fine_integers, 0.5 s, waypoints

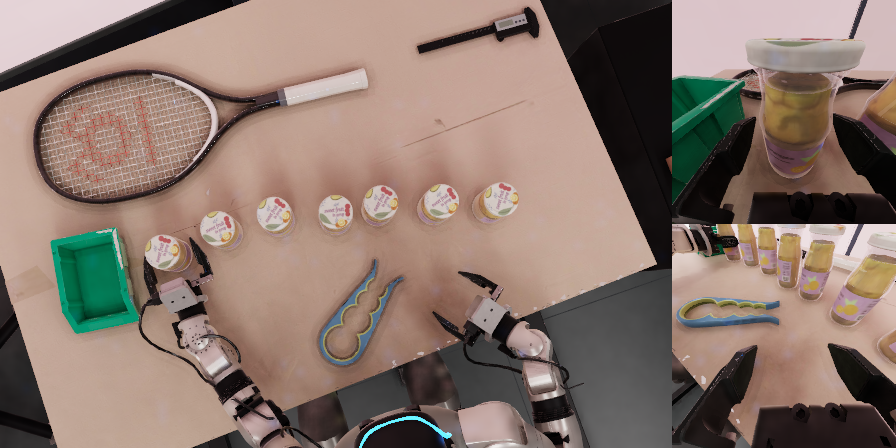R 193 -181 52, 72 55 -43, 62 -78 5, 82. L 426 273 61, 100 6 -7, 6 -100 1, 82. Camera 250 20 1392, 10 -3 -99, -32 -95 0
19336,-18100,5201,-22701,-8368,-14620,8180,42601,27348,6116,-22717,-775,-21168,8180

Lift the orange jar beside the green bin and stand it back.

19337,-18101,5203,-22701,-8367,-14621,8072,42949,27444,5515,-22812,-702,-21063,4426
